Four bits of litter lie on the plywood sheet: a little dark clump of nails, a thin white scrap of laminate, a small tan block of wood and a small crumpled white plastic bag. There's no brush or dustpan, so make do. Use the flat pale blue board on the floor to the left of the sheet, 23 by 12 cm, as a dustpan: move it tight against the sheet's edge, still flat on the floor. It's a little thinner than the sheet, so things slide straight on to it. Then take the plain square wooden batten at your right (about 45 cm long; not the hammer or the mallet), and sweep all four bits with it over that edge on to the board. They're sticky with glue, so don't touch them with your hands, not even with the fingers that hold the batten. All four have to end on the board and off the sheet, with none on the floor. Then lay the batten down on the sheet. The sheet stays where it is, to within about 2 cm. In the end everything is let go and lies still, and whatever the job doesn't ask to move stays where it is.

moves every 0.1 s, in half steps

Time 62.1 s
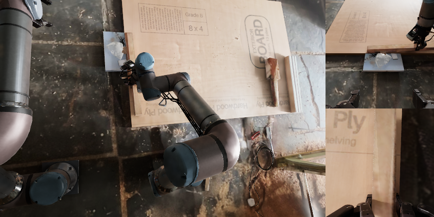C572 R536768330501600492401500484040 L444701376561579506510500401087

R469500493
R469500493500504500490
R472500495500504500490
R474500494
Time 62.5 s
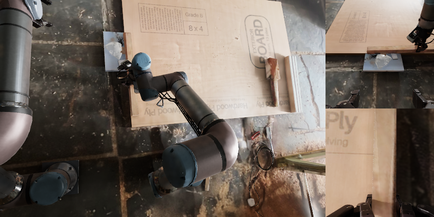C572 R532768329501600493401500486040 L444701376561579506510500401087

R478500495498504500490
R480500495
R482500494498504500490
R482502494
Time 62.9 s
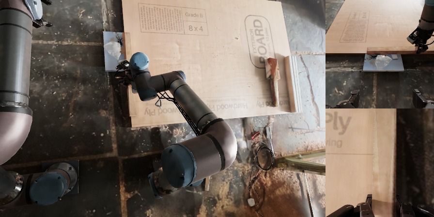C572 R530768329501600492401500488040 L444701376561579506510500401087

R484502496
R486502495
R486500495500502498490
R491500496
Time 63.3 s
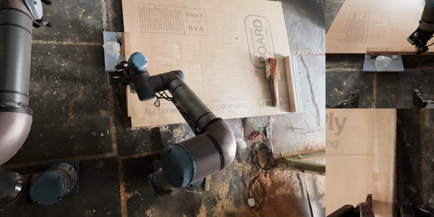C572 R528768329501600492401500489040 L444701376561579506510500401087

R493500496
R497500497
R500490498
R504480499
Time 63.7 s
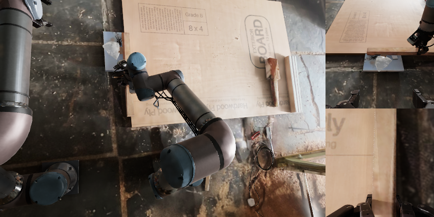C572 R528768328501600492401500489040 L444701376561579506510500401087

R504482499
R504482499
R502488501
R502492501
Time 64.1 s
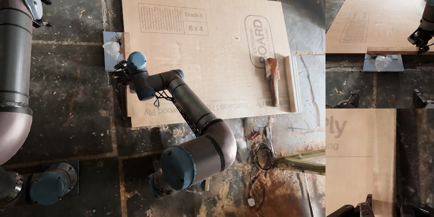C572 R528767328501600492401500489040 L444701376561579506510500401087

R500494502
R500494500
R500496500
R500496500
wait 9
R511502501
R521502503
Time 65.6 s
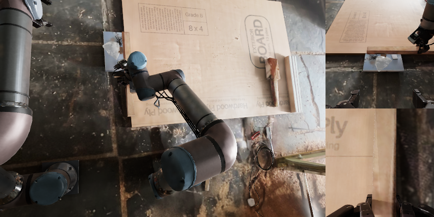C572 R528766328501600492401500489040 L444701376561579506510500401087

R532500503
R540500505
R543500506
R543500506
